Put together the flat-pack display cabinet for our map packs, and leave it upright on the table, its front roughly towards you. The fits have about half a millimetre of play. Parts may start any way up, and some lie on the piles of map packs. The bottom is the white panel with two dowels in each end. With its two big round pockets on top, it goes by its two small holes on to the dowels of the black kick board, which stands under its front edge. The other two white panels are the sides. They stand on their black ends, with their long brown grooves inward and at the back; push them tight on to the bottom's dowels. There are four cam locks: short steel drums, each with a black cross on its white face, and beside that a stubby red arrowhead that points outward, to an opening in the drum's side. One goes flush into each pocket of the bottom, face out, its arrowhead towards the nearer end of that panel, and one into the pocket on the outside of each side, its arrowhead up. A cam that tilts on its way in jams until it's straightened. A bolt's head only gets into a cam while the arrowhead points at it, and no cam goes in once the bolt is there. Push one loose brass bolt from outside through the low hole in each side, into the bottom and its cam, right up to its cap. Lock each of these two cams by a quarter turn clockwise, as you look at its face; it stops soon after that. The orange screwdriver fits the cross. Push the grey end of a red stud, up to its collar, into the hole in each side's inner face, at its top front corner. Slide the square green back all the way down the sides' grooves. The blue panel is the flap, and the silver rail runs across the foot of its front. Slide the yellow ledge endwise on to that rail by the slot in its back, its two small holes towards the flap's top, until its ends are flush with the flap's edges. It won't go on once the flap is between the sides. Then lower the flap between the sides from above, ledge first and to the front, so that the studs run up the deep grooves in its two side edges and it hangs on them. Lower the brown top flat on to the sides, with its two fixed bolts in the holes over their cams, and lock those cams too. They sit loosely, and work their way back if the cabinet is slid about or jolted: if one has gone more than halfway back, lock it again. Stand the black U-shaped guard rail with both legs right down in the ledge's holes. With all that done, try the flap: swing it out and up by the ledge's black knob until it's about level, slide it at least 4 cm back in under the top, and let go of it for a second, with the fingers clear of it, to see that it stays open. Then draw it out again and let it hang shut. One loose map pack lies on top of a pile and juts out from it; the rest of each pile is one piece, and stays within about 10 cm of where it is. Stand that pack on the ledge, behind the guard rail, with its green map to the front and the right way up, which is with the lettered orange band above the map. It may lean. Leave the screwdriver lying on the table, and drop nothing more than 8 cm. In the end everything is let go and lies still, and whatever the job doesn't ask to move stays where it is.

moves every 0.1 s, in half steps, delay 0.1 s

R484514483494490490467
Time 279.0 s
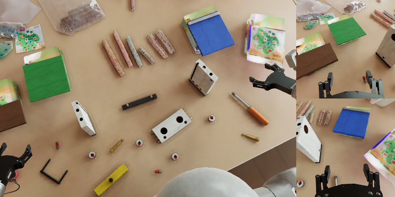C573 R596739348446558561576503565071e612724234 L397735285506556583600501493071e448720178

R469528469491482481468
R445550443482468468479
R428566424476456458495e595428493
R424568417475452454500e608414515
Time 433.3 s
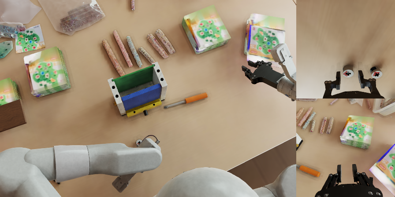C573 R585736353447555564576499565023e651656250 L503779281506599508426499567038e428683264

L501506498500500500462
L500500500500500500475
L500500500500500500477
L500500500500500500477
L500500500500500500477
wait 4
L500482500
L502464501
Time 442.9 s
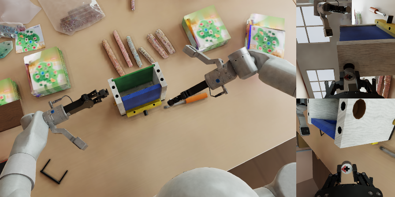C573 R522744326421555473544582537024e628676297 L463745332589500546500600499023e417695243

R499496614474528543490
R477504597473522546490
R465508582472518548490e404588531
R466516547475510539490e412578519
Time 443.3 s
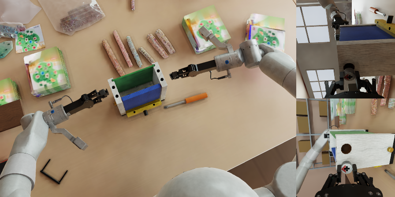C573 R522742348404520482517598512024e619685301 L463745332589500546500600499023e417695243

R469516516479506531490
R482512503490502514490
R492508500
hold
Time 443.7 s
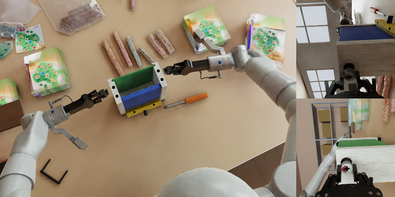C573 R517744352401500484500600501024e606696303 L463745332589500546500600499023e417695243

hold
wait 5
R491500495498496499490 L510500503499498502490
R482500491499492498490 L521500508
R483498493 L515498504
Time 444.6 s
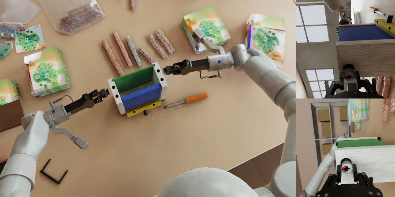C573 R516744352402501482501600500024e605696304 L464745332588502547499600499023e417695243

R490496497 L508500502
R496500499 L506502502
R496500499 L508500502
R496500499 L508500502
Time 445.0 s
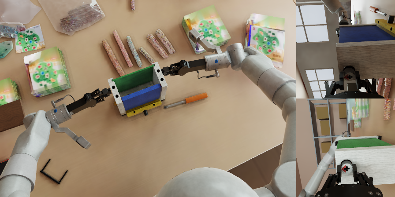C573 R515744351402502481502600500024e604696304 L465745333588502547499600499023e417695242

R496498499 L508500502
R497498497 L508500502
R497500497 L508500502
R494498498 L510500503
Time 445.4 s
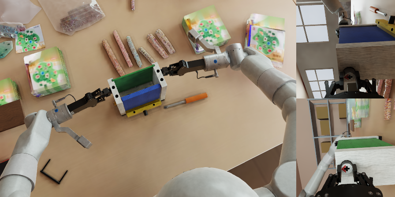C573 R514744351402502481502600500024e604696304 L466745333588502547499600499023e417695243

R490498497 L512500503
R491500495 L512500503
R489500495 L512500503
R493498496 L510500503
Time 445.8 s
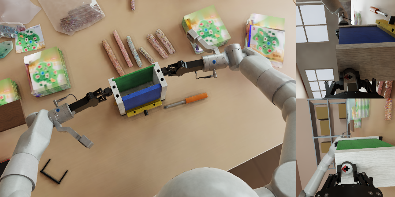C573 R512744350402502481502600500024e604696304 L467745334588502547499600499023e417695243

L506500502
L504500501
hold
hold
hold
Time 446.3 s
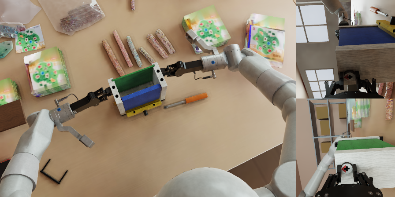C573 R512744350402502481502600500024e604696304 L468745334588502547499600499023e417695243

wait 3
R499500502500500500514 L500500500499500502514
R500500500500500500506 L500500500499500502506
hold
hold
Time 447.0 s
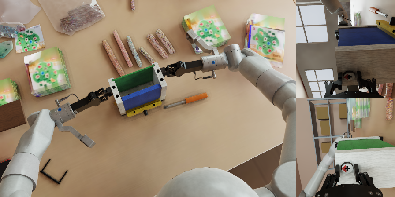C573 R512744350402502481502600500030e604696304 L469745334588502547499600499030e417695243

hold
hold
R507502512 L486500504
R516502525 L473500509
R509500519500500500483 L481502507500498500482
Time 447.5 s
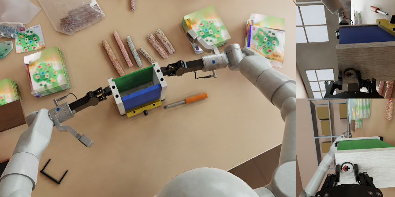C573 R513744351402501481501600500029e603696304 L466744334588502547499600499029e417695243

R500500506500500500483 L496504501500500500482
R500502500500500500489 L501504498500500500489
L502506499
L502504499
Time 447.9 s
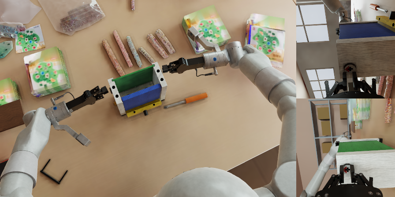C573 R513744353402501481501600500013e601696305 L465744335588502547498600500012e418695244

hold
hold
R495500496 L504502501
R491500495 L510500503
R488500497 L513500504
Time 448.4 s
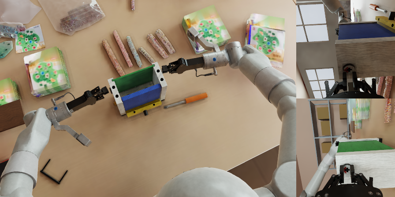C573 R513744353402501481501600500013e601697305 L465745335588502547498600499012e418695244

R488500497 L513498506
R487500494 L515498506
R487498494 L515498506
R492500498 L510498503
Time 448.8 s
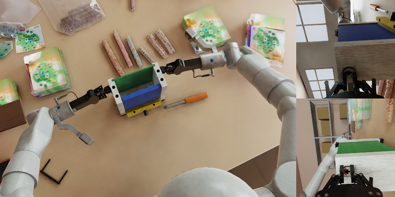C573 R510744352402501481501600500013e601697305 L468745336588502547498600499012e418695244

L506498502
R513500504 L491498495
R528498506 L477498487
R535500508 L465500484
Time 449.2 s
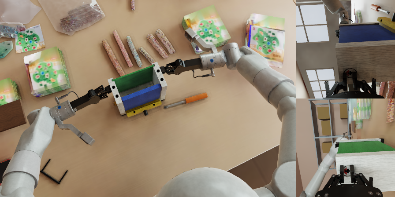C573 R512744352402501481501600500013e601697305 L467744336588501547499600500012e418695244

R539500511 L463502484
R523500506 L480502490
R507500504 L492500498
hold
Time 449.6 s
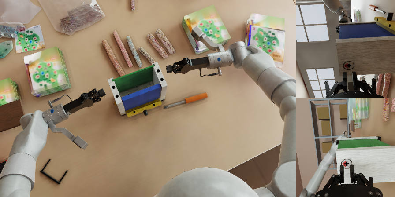C573 R517744353402501481501600500013e603696305 L462745333588501547499600499012e417695243

hold
R521490500511504491500 L472506488500490500517
R539482501521506483500 L446512477500478500517
R574462504536512475500 L413526461498462499511
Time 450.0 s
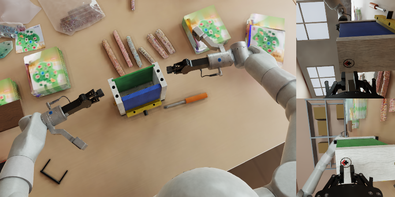C573 R519743352402507482506600505013e609693303 L459745332586501552499600500022e415694239

R588456504546514467500 L396528450500454500500
R601448503549514466500 L386534441498452501500
R597450502548514468500 L389532444498452499500e485498405
R597458502549514466500 L391532445500452500500e494502415
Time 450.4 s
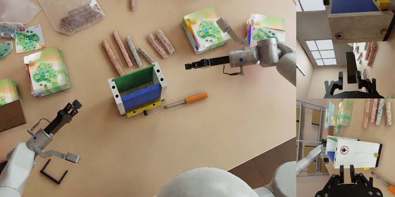C573 R536736353406533498531589535013e632678291 L437750323564501577499600499028e409692221

R597468502549516466500 L387534444501450498500
R598478500549514466500 L389534442498452499500
R598490498549514466500 L391534443498452499500
R598500500547514465500 L391532445500452500500
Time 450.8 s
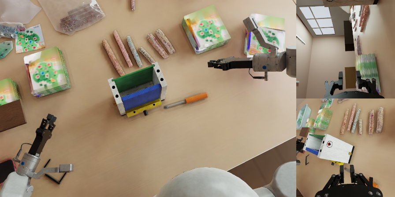C573 R555731354418552523555560559013e645664274 L412756312531500595500600500028e408692207

R599514494545514465500 L391534443500452500500
R599520494545516465500 L389532444498452499500
R600524492545516465500 L389532444498452501500e517522467
R581520491535512472500e498448470 L411526455499462502500e518524474
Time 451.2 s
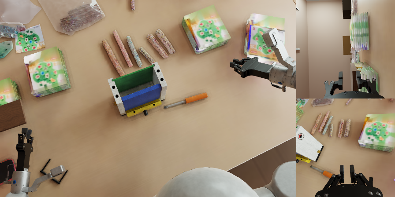C573 R575733355437557552572519567013e649653260 L389762301495500600500600500028e409693201

R563518490524510480500e495460488 L432524462501470498500
R535520487510504488500 L466512482500484500500
R511512491 L491502495
hold
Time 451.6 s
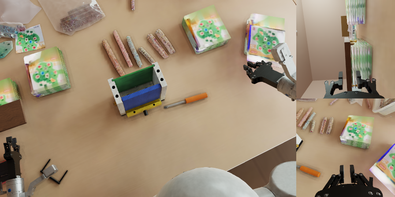C573 R585736353447556564577500564013e649647257 L377766295478500598500600499028e412696198

hold
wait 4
L495502517
L492502537
L490498551
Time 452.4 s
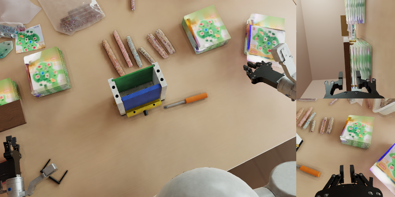C573 R585736353447556564577500564013e649647257 L376766297477501597500600499028e412697199

L487496554
L489496549
L491496541
L496496524502502501471
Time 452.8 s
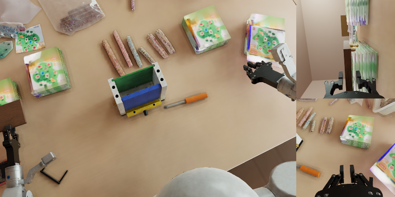C573 R585736353447556564577500564013e649647257 L374766307477501597500600499028e413701204

L497496510500502500471
L499498502500500500484
L500500500500500500487
L500500500500500500487
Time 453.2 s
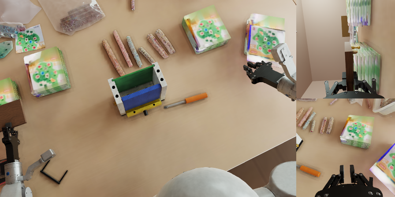C573 R585736353447556564577500564013e649647257 L374766309478500598500600500014e413701206

L500500500500500500487
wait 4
R478504483499490504516 L500482500
R458510465495482509516 L500464500
R433520444491472516511 L526442497491504489490
R415524431490464520500 L553432496481510478490
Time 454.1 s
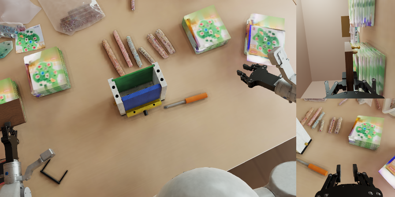C573 R579737348438554557570505572027e649648258 L375762309478503598502600497014e411696203

R410526427488462520500 L583422492476516468490
R410524427488462520500 L602426493469520462490
R408524427490460522500 L610424491467522462490
R409526425490460522500 L607420495469520462490
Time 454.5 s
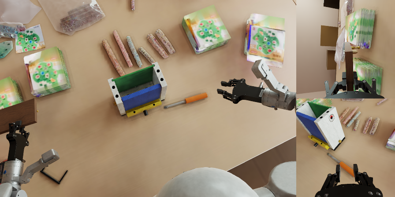C573 R560741333417546532545520587028e648655264 L393750307493529596525593474014e405672192

R409526425488462522500 L607420496469520462490
R407524424488462522500 L607418496471520463490
R406522426490460522500 L605424496471518463490
R404522426490460522500 L607432496469520462490
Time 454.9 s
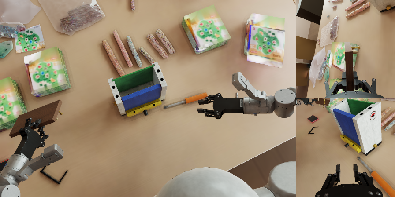C573 R542746317406534503514531594028e645668274 L416736304518551584546572447014e406654187

R404522426488462522500 L609446497469520462490
R405522424488460522500e447604535 L608458499471518463490e492514512
R422518437491468518500e450592522 L615478499471518461490e487544523
R439516450489478516500 L618496493468520460490
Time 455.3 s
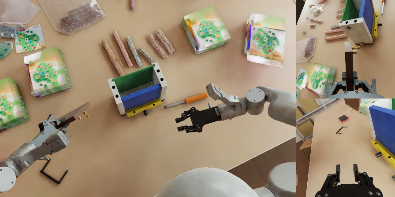C573 R524750302405519473482538591028e636684283 L439728302545561566554540426014e406655188

R468510472496488507500 L622508494468520458490
R487500494 L618514500470518458490
L621524496468518458490
L623524497468518458490
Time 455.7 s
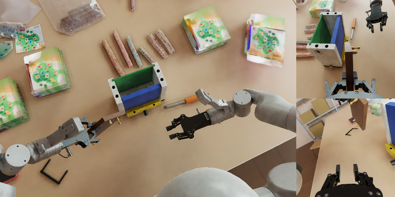C573 R518752297407513466473539588028e631692285 L464731300570557542549503413014e405674196

L624528493468518458490e532620565
L624528493466520457490e544616566
L603522495472514465490
L580516497480510474490
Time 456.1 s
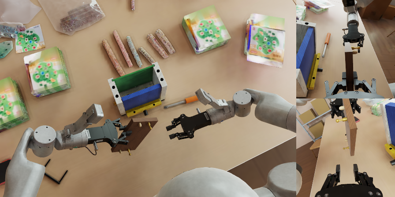C573 R518752297407513466473539588028e631692285 L488737298589541519533469411014e410696209

L540506499489506487490
L513502499497502495490
hold
hold
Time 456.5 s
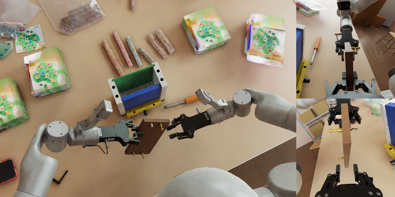C573 R518752297407513466473539588028e631692285 L496739297593535514527460412014e414702214

hold
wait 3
R483504495
R466506488
R456506479499498502500
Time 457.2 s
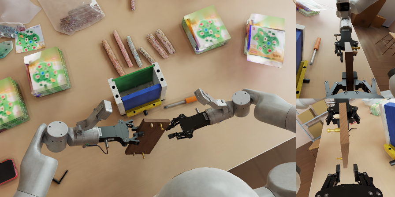C573 R516752297407514467474539588028e631693286 L496739297593534513527460412014e414702214

R454506479
R455506481
R461504483
R478502490499498502472
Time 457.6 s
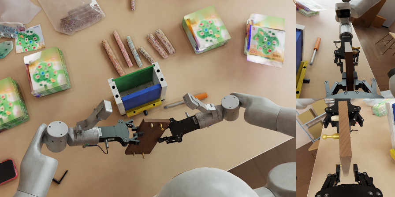C573 R508754294407513466473539588028e627697287 L496739297593534513527460412014e414702214

R491500493499498502472
R499500498500500500483
R500500500500500500487
R500500500500500500487
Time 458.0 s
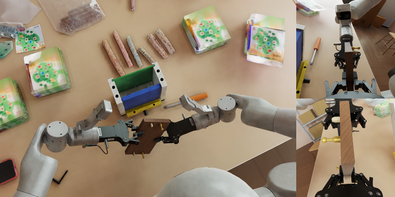C573 R506754293407513466473539588014e626698287 L496739297593534514527460412014e414702214

R500500500500500500487
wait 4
L500500500500500500514
L500500500500500500510
L500500500500500500507
hold
hold
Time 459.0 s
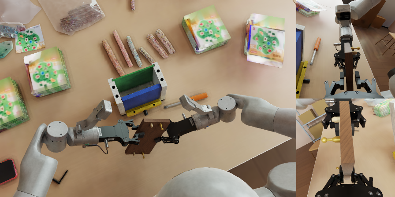C573 R506754293407513466473539588014e626698287 L496739297593534513527460412023e413702213

hold
L480492499
L458484495
L445484495
L445484497
L467490499
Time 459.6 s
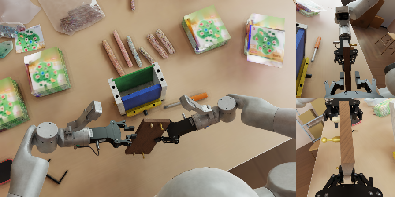C573 R506754293407513466473539588014e626698287 L488736296593533513526460412023e411699212

L487498503
hold
hold
R495484511487508503490 L470492502500488506500
R492470521474518505490 L441484502501478511500
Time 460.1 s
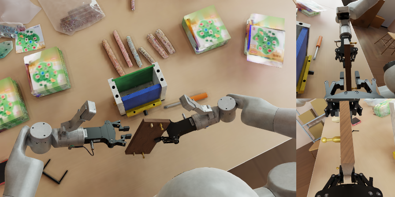C573 R505753293407512466474541587014e626698287 L485734296593534515529461413023e410695209

R489454532463528506490 L404476496502464517500
R487442540452534507490 L381470496503454519500
R486436544447538510490 L372476491502452523500
R484436543447538510490 L374484490502452523500
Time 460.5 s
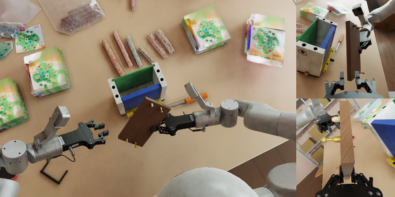C573 R502742302401499487489565575014e629697284 L464728297580543542557468424023e405676196

R483442545447538510490 L373498487501452525500
R483446547447538512490e512512470 L373512486499452525500
R480460548449536511490e504522472 L376526484498452522500
R478472548451534511490 L375534488499450520500e518434503
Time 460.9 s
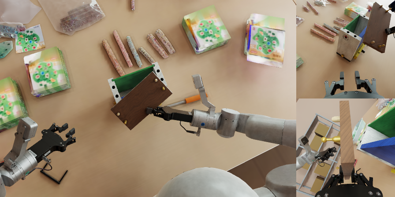C573 R499731314402493519502589545014e631698280 L437726297552552568585482450023e407646189

R477482554451534511490 L376540490501450519500e510466503
R473488559453534512490 L377546487500452521500
R476490549462526510490 L401540489500460516500
R479490538471520508490 L424530491501470513500
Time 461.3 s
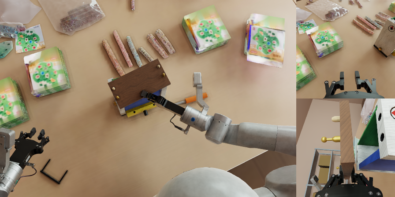C573 R495729327411498546503599510014e628704277 L411734296516556582599496483023e408639189

R488492522486512504490 L462518496501486504500
R493492502e493514488 L491510495
R499496498e499508489 L499504498
hold
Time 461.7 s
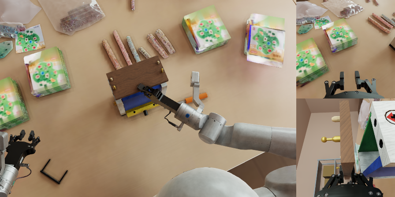C573 R493728331415501552501600500014e625708276 L404736296506556583600500492023e408640189

hold
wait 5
R498506499
R498512499502498501490
R501512498
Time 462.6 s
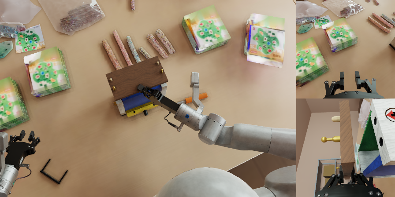C573 R492728330415500552500600501014e625708276 L404736295506556583600500493023e408640189

R500512500
R500510500
R501512498e497510487
R501512498e498512485
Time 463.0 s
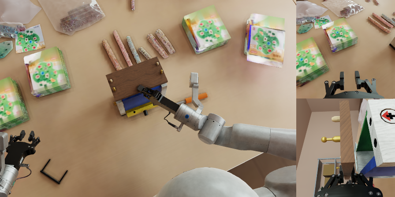C573 R492729330414499551500600502014e624709275 L404736295506556583600500493023e408640189

R502514501
R502512501
R502510501
R500506500
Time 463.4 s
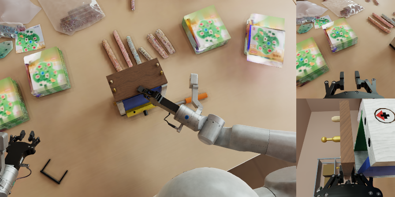C573 R493731330414500551500600501014e624711274 L404736295506556583600500493023e408640189

R500504500
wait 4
R500506500
R500510500
R500514500
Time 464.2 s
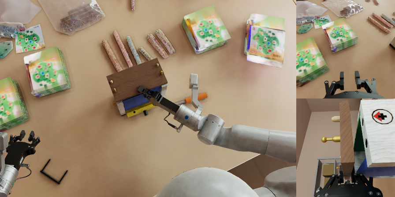C573 R493733331414500552500600501014e624711274 L404736295506556583600500493023e408640189

R500514500
R500508500
hold
hold
